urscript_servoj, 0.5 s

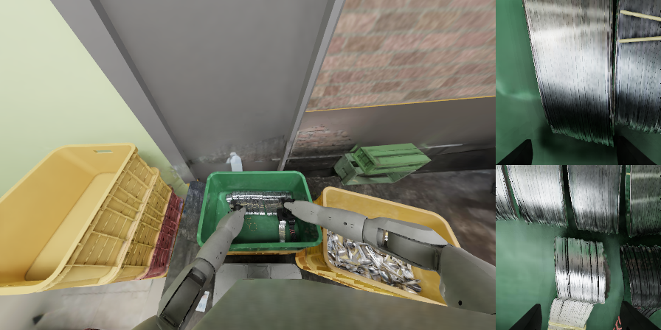R joints -37 -38 88 76 -109 -34 -43, 434 -172 340, 1 0 -100, 11 -99 0, 51. L joints 5 10 -29 -62 60 40 -50, 449 153 277, 13 17 -98, 23 -96 -14, 55. Torso joints -501. Base. Camera 160 62 1285, 60 0 -80, 0 -100 0
servoj([-0.6434, -0.6592, 1.5283, 1.3297, -1.8987, -0.5967, -0.7449]) # right
rq_move(110) # right
servoj([0.0837, 0.1712, -0.5088, -1.0888, 1.0450, 0.6902, -0.8676]) # left
rq_move(98) # left
set_torso([-0.501])
set_base([0.000, 0.000, 0.0000])

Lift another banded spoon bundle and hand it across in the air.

rq_move(107) # right
servoj([0.0911, 0.2189, -0.5382, -1.0940, 0.9962, 0.7374, -0.7716]) # left
rq_move(95) # left
set_base([0.000, 0.000, -0.0004])
